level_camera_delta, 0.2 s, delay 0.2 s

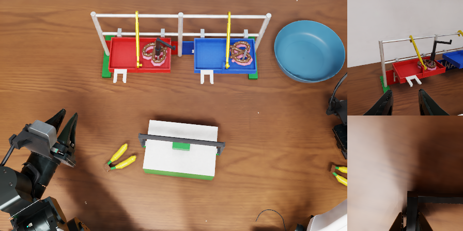R 450 886 230, 0 100 -9, 96 3 29, 11. L -223 663 231, 36 3 93, 93 0 -36, 23. Camera 901, -1 94 33, 100 1 0

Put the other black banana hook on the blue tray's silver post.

R497471509505498496489 L500500500500500500501
